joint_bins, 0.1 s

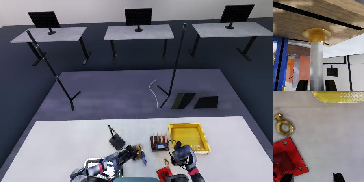R joints -12 -40 -3 -126 -39 109 -67, 230 -325 126, -2 -5 -100, 3 -100 5, 45. L joints -34 46 -52 -110 7 30 -122, 348 23 95, 54 -59 -60, 74 68 0, 18. Camera -84 -27 1337, 69 3 -73, 1 -100 -3

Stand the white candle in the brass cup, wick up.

128 128 128 128 128 128 128 255 128 128 128 129 128 127 128 0
